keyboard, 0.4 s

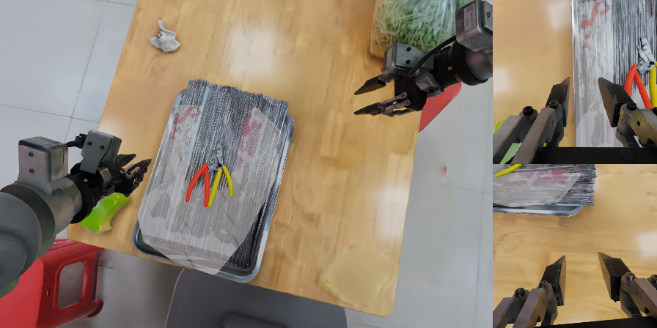R 190 532 204, -50 87 2, 6 1 100, 38. L -231 543 99, 14 88 45, 96 0 -29, 32. Camera 690, -5 99 16, 100 5 0

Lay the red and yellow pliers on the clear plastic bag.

L> a67 r24 w17 z7
